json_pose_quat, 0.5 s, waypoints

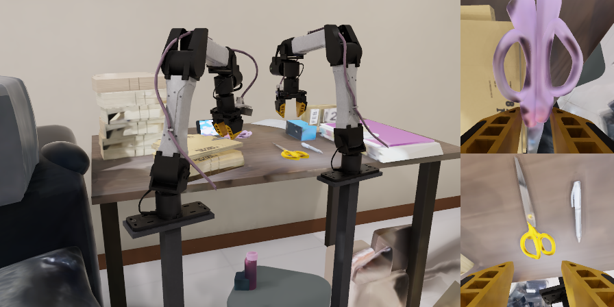R 314 -309 148, -1 0 -100, -36 -93 0, 52. L 233 4 125, 4 -13 -99, -95 -30 0, 28. Camera -859 632 433, 83 -48 -28, -50 -86 -1
{"right": {"position": [0.314, -0.309, 0.148], "rotation": [0.001, 0.983, -0.182, -0.004], "gripper": 0.052}, "left": {"position": [0.233, 0.004, 0.125], "rotation": [0.040, 0.805, -0.590, 0.053], "gripper": 0.028}}

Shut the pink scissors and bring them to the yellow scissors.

{"left": {"position": [0.209, -0.060, 0.108], "rotation": [0.052, 0.754, -0.652, 0.060], "gripper": 0.000}}
